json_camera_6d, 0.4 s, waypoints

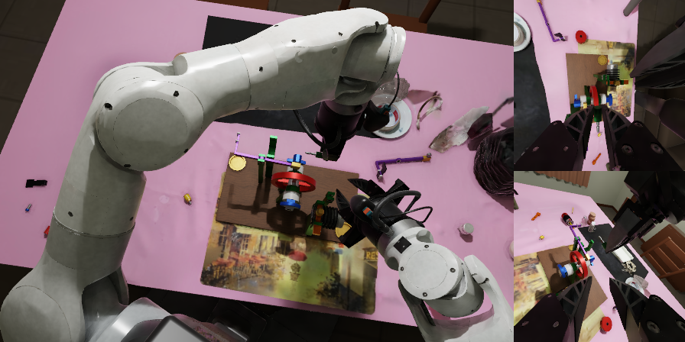R 179 38 678, -30 -45 84, 66 -73 -16, 27. L 138 -37 703, -2 55 84, -18 82 -54, 11. Camera 960, 0 -33 -95
{"right": {"position": [0.179, 0.038, 0.678], "rotation": [-0.687, -0.508, -0.520, 0.661, -0.733, -0.157], "gripper": 0.027}, "left": {"position": [0.138, -0.037, 0.703], "rotation": [0.984, 0.162, -0.078, -0.179, 0.821, -0.543], "gripper": 0.011}}

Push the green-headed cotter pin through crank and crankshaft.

{"right": {"position": [0.179, 0.038, 0.679], "rotation": [-0.686, -0.508, -0.521, 0.661, -0.733, -0.157], "gripper": 0.026}, "left": {"position": [0.157, -0.024, 0.827], "rotation": [0.982, 0.170, -0.080, -0.186, 0.820, -0.541], "gripper": 0.000}}
